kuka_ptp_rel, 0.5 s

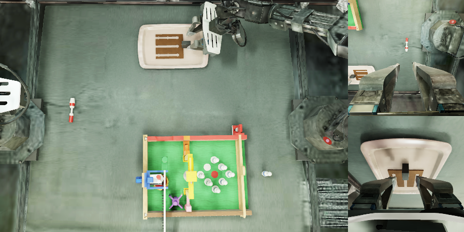R joints -44 20 18 38 35 107, 273 -67 45, 0 51 -86, -100 -2 -1, 36. L joints -3 -32 9 0 112 87, 0 295 338, 1 -1 -100, 0 100 -1, 20. Camera -116 -4 858, 18 -2 -98, 0 -100 2

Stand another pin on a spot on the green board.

R: PTP_REL {A1 6.05, A2 -9.94, A3 5.61, A4 -1.91, A5 6.23, A6 -1.96}
R: GRIP(37.1)
L: GRIP(20.5)
